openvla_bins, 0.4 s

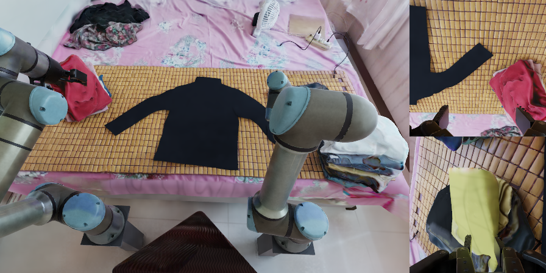R 448 -175 1147, 53 15 83, -70 63 34, 33. L -461 -187 790, 0 6 100, -100 0 0, 88. Camera 992, 0 -55 -84

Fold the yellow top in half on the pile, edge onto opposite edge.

127 99 84 109 98 145 96 128 128 128 128 128 128 255
